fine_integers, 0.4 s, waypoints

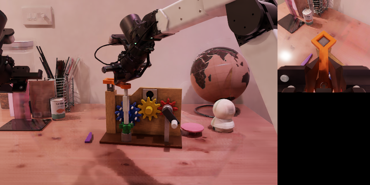R 446 59 195, 58 44 -69, 61 -79 0, 18. L 241 282 215, 82 1 -58, -1 100 0, 29. Camera -338 -16 350, 97 1 -23, 2 -100 0
44606,5907,19527,-25384,-8617,-10855,1783,24078,28183,21493,-60,21843,66,2851

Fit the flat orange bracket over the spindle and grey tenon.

44437,5843,18969,-25513,-8678,-10678,0,24071,28195,21511,-60,21840,65,2948
